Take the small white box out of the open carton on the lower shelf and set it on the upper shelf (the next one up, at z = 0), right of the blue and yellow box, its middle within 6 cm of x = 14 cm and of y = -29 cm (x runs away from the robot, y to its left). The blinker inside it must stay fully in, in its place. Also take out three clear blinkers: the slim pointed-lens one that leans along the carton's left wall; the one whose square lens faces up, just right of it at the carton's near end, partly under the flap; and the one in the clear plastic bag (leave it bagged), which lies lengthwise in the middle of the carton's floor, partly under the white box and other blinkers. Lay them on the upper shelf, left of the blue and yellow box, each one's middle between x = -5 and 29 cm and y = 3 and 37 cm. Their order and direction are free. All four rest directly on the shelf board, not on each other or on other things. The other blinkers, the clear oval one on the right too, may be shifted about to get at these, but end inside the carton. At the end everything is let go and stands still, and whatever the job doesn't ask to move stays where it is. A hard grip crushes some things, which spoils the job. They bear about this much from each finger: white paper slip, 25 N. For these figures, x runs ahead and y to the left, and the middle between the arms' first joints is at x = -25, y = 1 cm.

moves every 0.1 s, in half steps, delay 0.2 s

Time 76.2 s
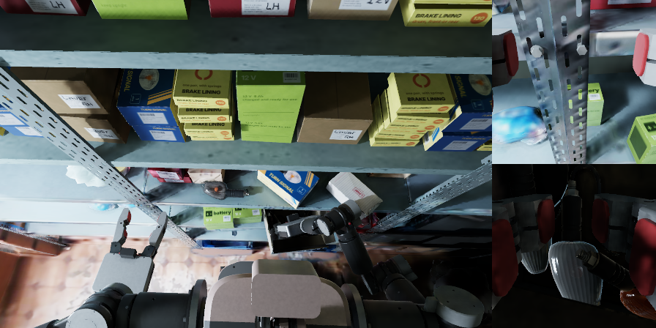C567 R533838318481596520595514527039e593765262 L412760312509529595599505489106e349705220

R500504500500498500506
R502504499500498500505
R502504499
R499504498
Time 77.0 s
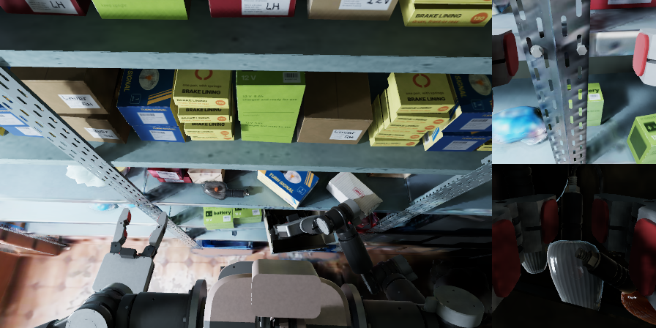C567 R532839319480596519595514528036e593765262 L412760312509529595599505489106e349705220

R500504500
R500506500
R500506500
R500504500
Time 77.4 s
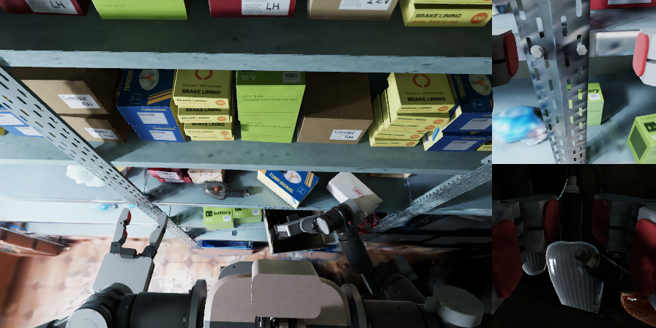C567 R532840319479596519595515529036e594765261 L412760312509529595599505489106e349705220

R500500500
hold
hold
hold
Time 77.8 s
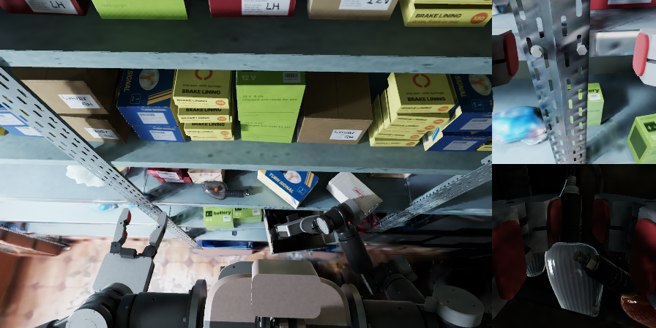C567 R532841319480596519595515528036e594766261 L412760312509529595599505489106e349705220

R501502502
R503504500499500498500
R502504499
R500504500499502498500
R503504500
R503502500500500497500
R503502500
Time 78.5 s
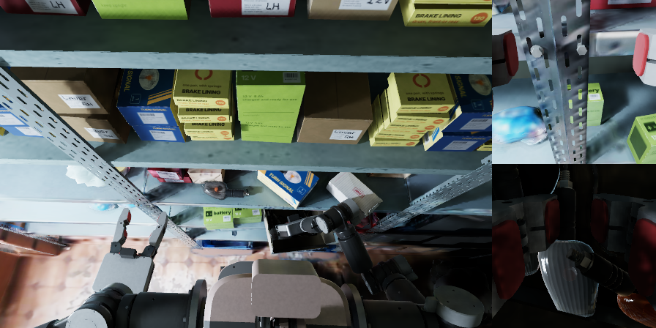C567 R534842319482597518595513527036e593765262 L412760312509529595599505489106e349705220

R503502500499502498500
R503502500
R503502500
R504502499502502499500
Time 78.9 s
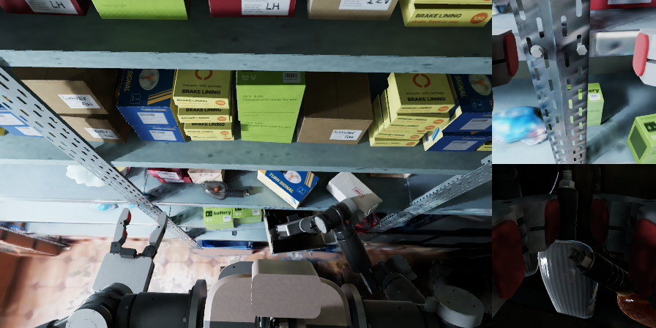C567 R534843319482597518596512527036e593765262 L412760312509529595599505489106e349705220

R504502499500504497500
R503502500
R504502502499502498500
R503502500
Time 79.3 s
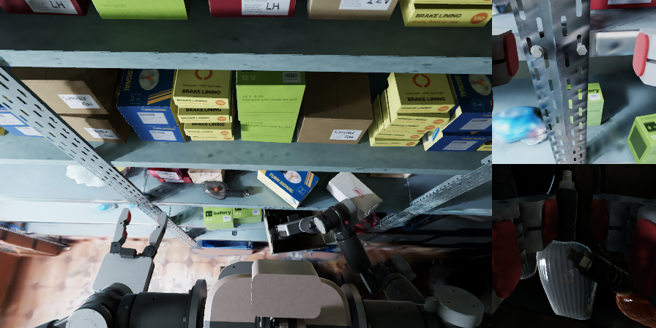C567 R535843319484597519596511525037e592765262 L412760312509529595599505489106e349705220

R503500500499502498500
R506500501
R506502501499504498500
R506502501
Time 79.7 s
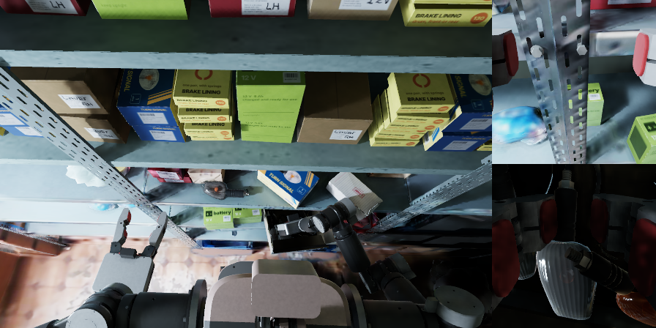C567 R535843319485597518597511524037e592765263 L412760312509529595599505489106e349705220

R503500500499502498500
hold
hold
hold
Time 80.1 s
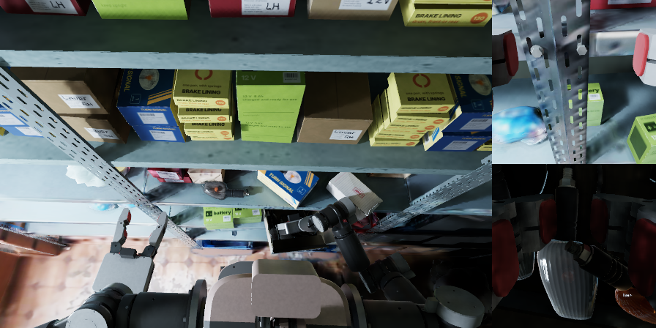C567 R536843319486598517597510521037e591764263 L412760312509529595599505489106e349705220

hold
R499502498500500497500
R497504497499500496500
R496504498497500497500
R496504498497502497500
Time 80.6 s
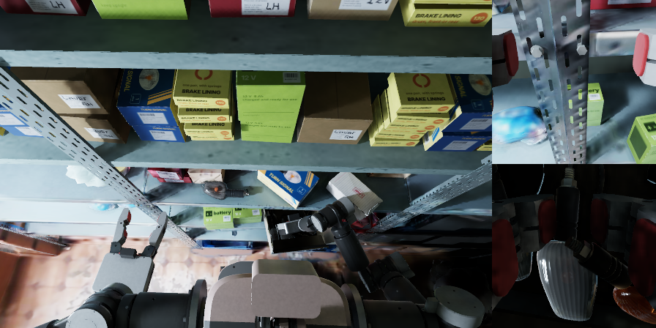C567 R536844319488598517597509521037e591764263 L412760312509529595599505489106e349705220

R499504498
R500504500500500497500
R500504500
R499506498
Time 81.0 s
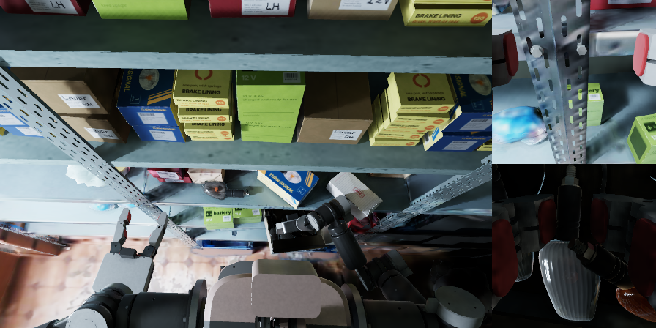C567 R536844319490598516598507521036e589763264 L412760312509529595599505489106e349705220

R500504500500500497500
R500504500
R499504498
R499504498500500497500
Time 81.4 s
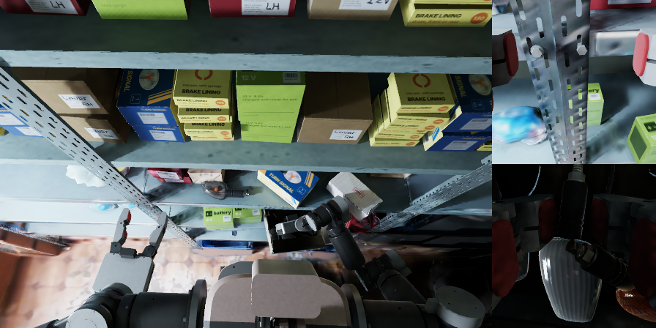C567 R536846319491598516598505520036e588763264 L412760312509529595599505489106e349705220

R500504500
R500504500
hold
hold
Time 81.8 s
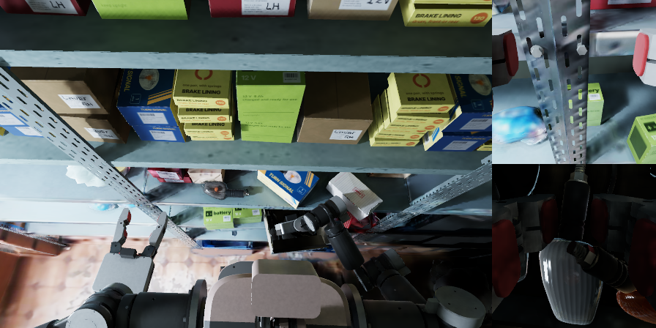C567 R536846319492598516598504521036e588762264 L412760312509529595599505489106e349705220

hold
hold
R500502500500502497496
R499504498
hold
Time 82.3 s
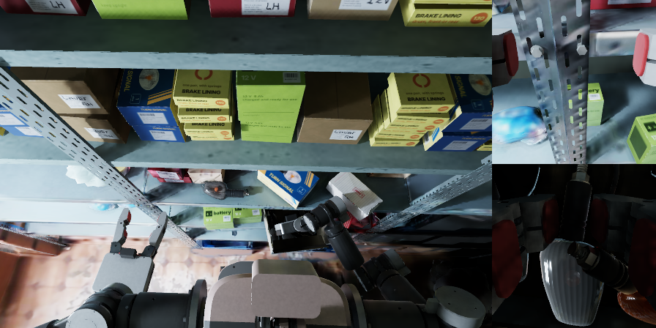C567 R536847319493598516598504520028e587762264 L412760312509529595599505489106e349705220

R500502500
R500504500497500500495
hold
R500502500500500500506
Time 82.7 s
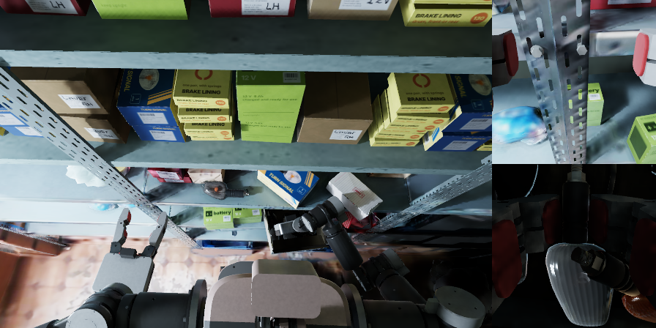C567 R537848319494599516598503519024e587762264 L412760312509529595599505489106e349705220

hold
hold
hold
R500502500500500500496
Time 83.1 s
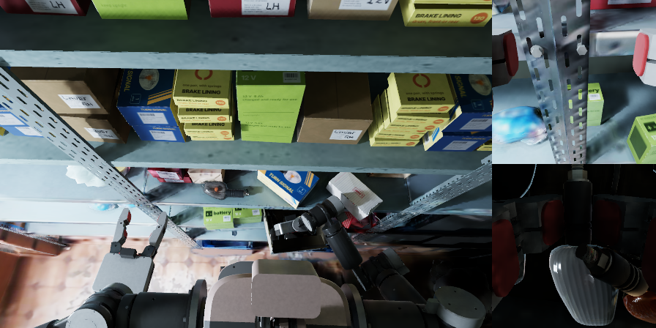C567 R536848318494599515598503520022e587762265 L412760312509529595599505489106e349705220

hold
R499502498500500500507
R499500498500500500506
hold
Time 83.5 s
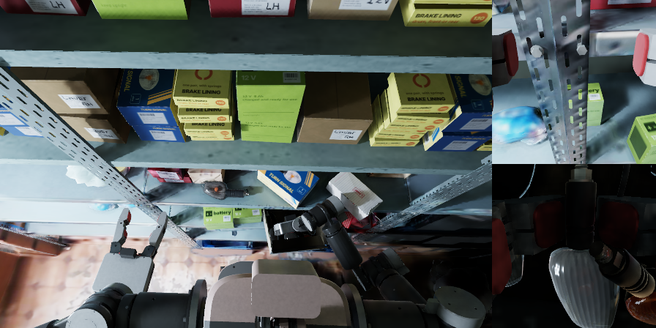C567 R536848319494599516598503520019e587762264 L412760312509529595599505489106e349705220

R500500500500500500507
R498500501
hold
R500500500500500500505
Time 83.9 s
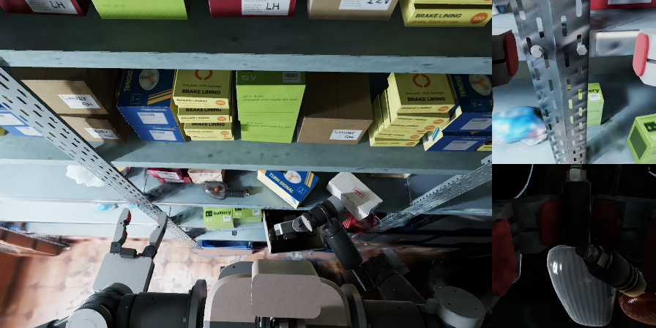C567 R536848319494599515598503520015e587762264 L412760312509529595599505489106e349705220

hold
R500500500500500500505
hold
R501500502500500500506
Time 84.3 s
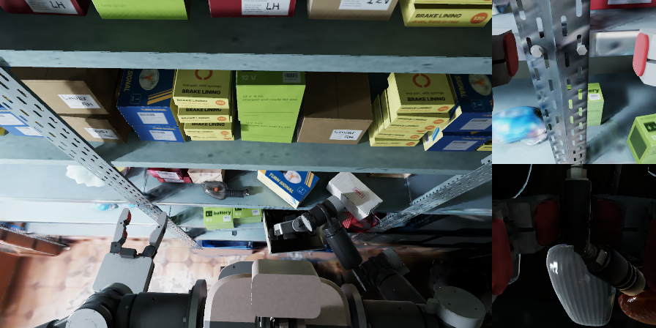C567 R536848319494599515598503520017e587762265 L412760312509529595599505489106e349705220

hold
R500500500500500500506
hold
R500500500500500500505
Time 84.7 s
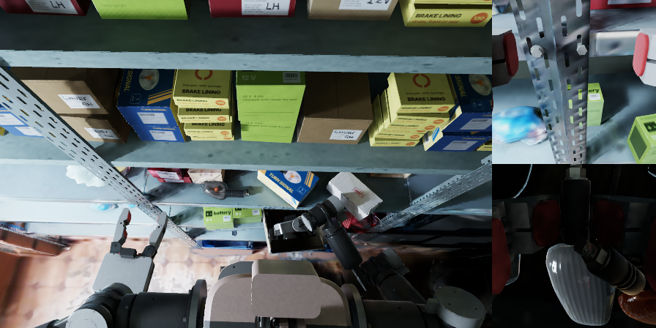C567 R536848319494599515598503520018e587762265 L412760312509529595599505489106e349705220

hold
hold
hold
hold
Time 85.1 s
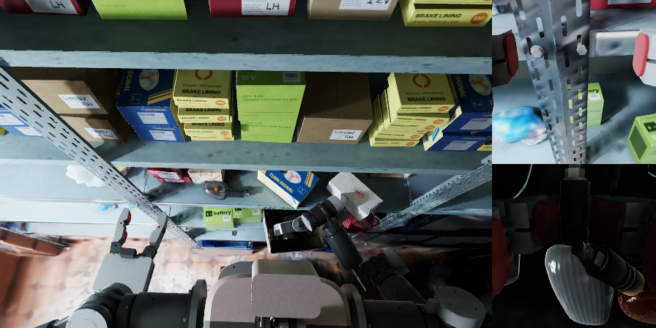C567 R536848319494599515598503520019e587762265 L412760312509529595599505489106e349705220

R500500500500500500506
hold
R500500500500500500505
hold
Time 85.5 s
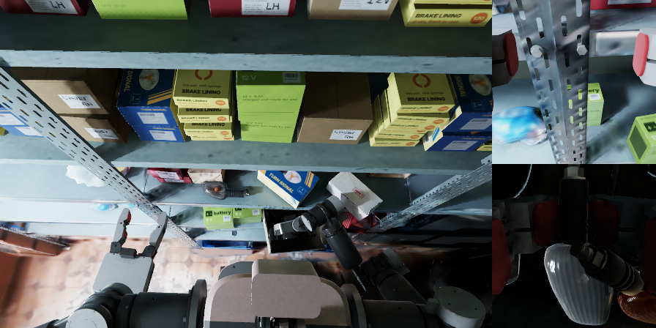C567 R536848319494599515598503520017e587762265 L412760312509529595599505489106e349705220

R500500500500500500505
hold
hold
hold
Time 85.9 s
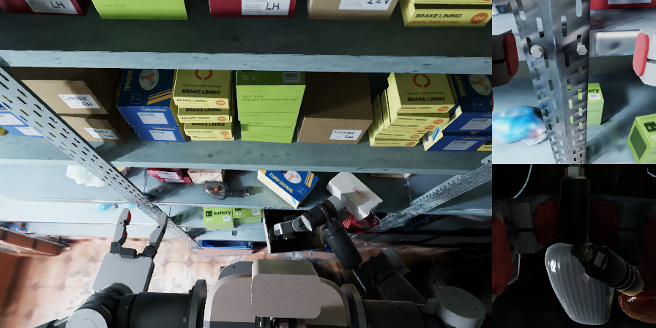C567 R536848319494599515598503520016e587762265 L412760312509529595599505489106e349705220

hold
R500500500500500500505
hold
R500500500500500500506
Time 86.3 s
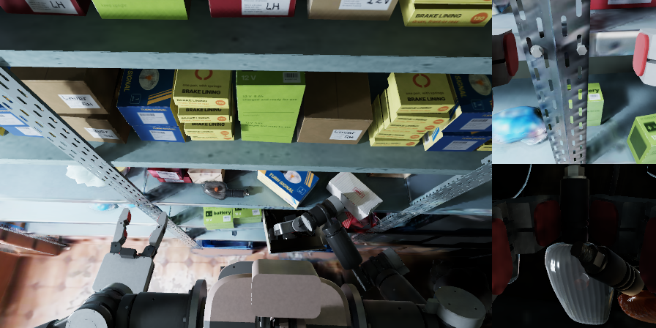C567 R536848319494599515598503520016e587762265 L412760312509529595599505489106e349705220

hold
R500500500500500500506
hold
R500500500500500500505
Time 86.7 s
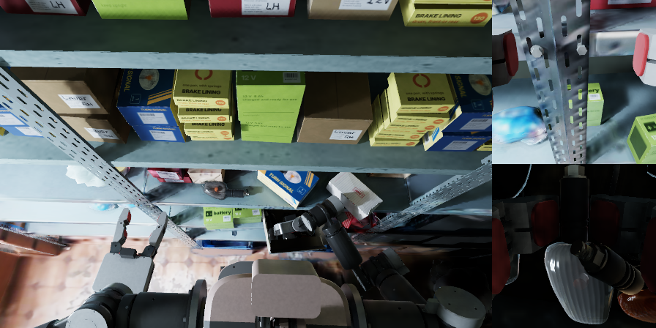C567 R536848319494599515598503520018e587762265 L412760312509529595599505489106e349705220

hold
hold
hold
hold
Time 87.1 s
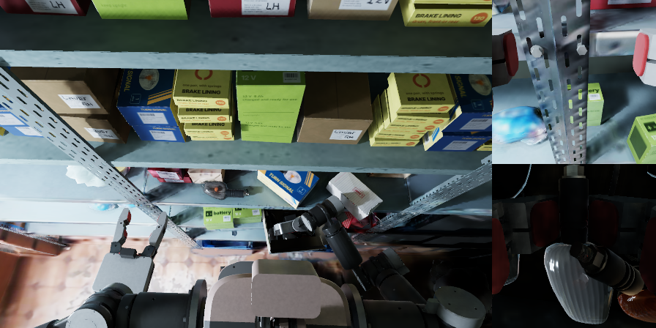C567 R536848319494599515598503520018e587762265 L412760312509529595599505489106e349705220

hold
hold
hold
hold
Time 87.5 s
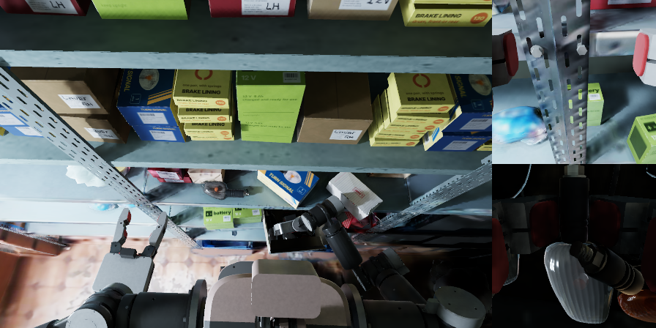C567 R536848319494599515598503520019e587762265 L412760312509529595599505489106e349705220

hold
hold
R500500500500500500506
hold
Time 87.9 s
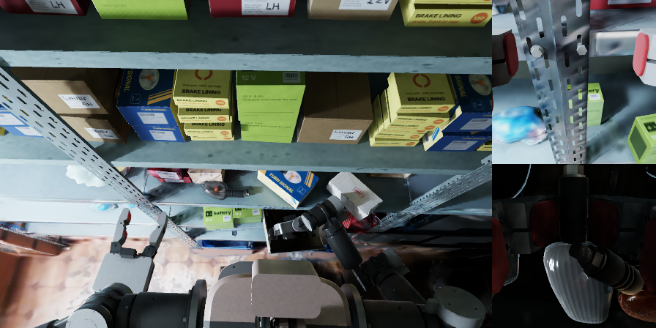C567 R536848319494599515598503520019e587762265 L412760312509529595599505489106e349705220

R500500500500500500506
hold
R500500500500500500505
hold
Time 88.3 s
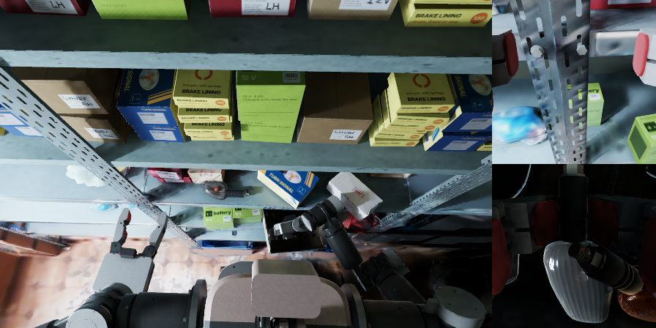C567 R536848319494599515598503520019e587762265 L412760312509529595599505489106e349705220

R500500500500500500506
hold
hold
hold
